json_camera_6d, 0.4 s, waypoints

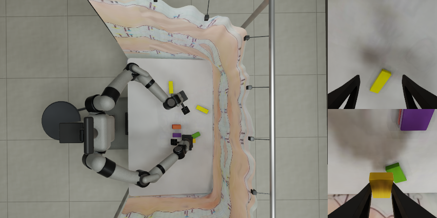R 180 218 1924, 36 -1 93, -1 -100 -1, 27. L 94 -66 1884, 0 1 100, -86 50 0, 59. Camera 1991, -1 -1 -100
{"right": {"position": [0.180, 0.218, 1.924], "rotation": [-0.932, 0.006, 0.363, -0.010, -1.000, -0.010], "gripper": 0.027}, "left": {"position": [0.094, -0.066, 1.884], "rotation": [0.505, 0.863, -0.008, -0.863, 0.505, 0.001], "gripper": 0.059}}

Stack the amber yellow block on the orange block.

{"right": {"position": [0.121, 0.161, 1.921], "rotation": [-0.932, 0.004, 0.361, -0.005, -1.000, -0.003], "gripper": 0.000}, "left": {"position": [0.094, -0.066, 1.884], "rotation": [0.505, 0.863, -0.009, -0.863, 0.505, 0.001], "gripper": 0.059}}
